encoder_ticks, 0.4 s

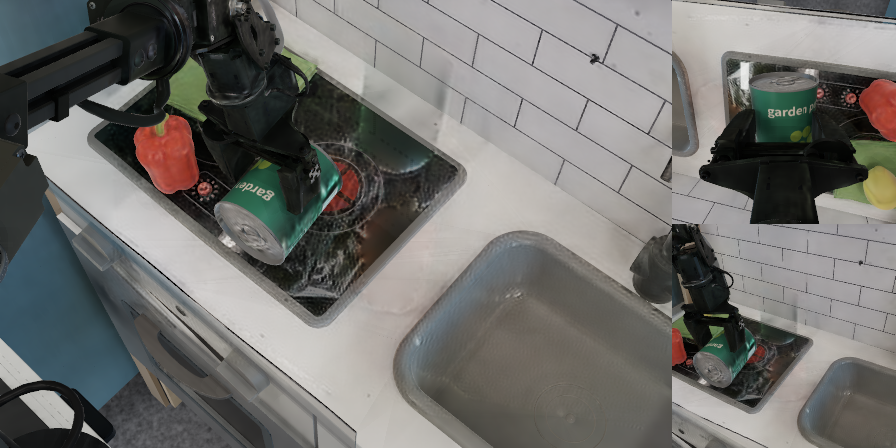R joints 20 4 28 -12 60 21, 268 60 66, 5 -17 -98, -6 98 -17, 51. Camera 23 -205 578, 41 33 -85, 63 -78 0
2279,2093,2363,1911,2736,2283,51

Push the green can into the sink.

2175,2145,2321,1846,2744,2261,51
